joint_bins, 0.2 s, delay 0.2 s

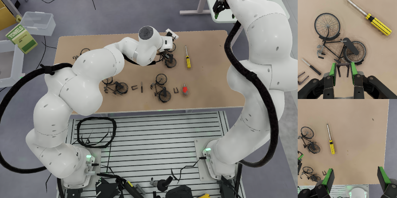R joints 28 16 -35 -79 9 92 -4, 628 -430 313, 1 0 -100, -2 -100 0, 81. L joints -43 30 1 -97 -5 154 12, 576 -125 89, 31 -33 -89, -77 -64 -3, 26. Camera -143 4 1028, 41 -2 -91, -5 -100 0

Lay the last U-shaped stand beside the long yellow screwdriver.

128 128 128 128 128 128 128 255 123 165 130 184 131 112 120 0
